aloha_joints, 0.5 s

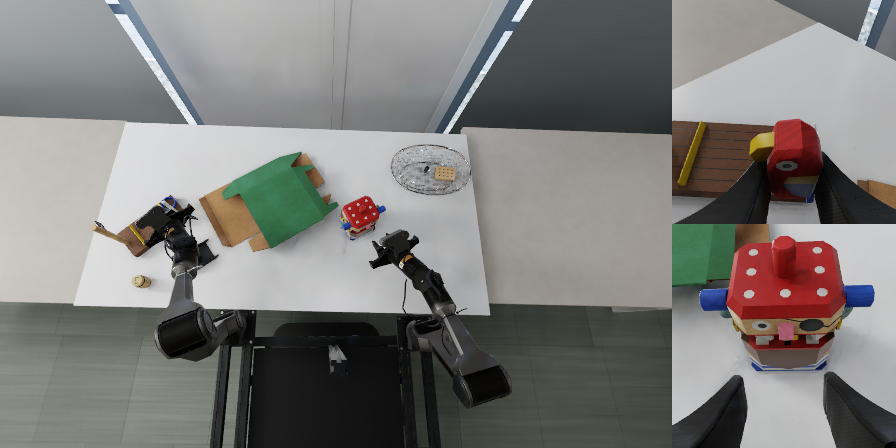R joints 19 62 -28 46 18 -52, 268 -164 173, 64 41 -65, 52 -85 -2, 45. L joints 21 80 -38 -75 -20 55, 317 518 198, 60 63 -49, 74 -68 4, 26. Camera 0 0 1108, 32 -2 -95, 3 -100 3
[0.373, 1.388, -0.657, -1.300, -0.349, 0.964, 0.26, 0.334, 1.081, -0.488, 0.805, 0.308, -0.913, 0.46]

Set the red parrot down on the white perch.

[0.377, 1.519, -0.773, -1.229, -0.324, 0.906, 0.15, 0.334, 1.081, -0.488, 0.805, 0.308, -0.913, 0.45]
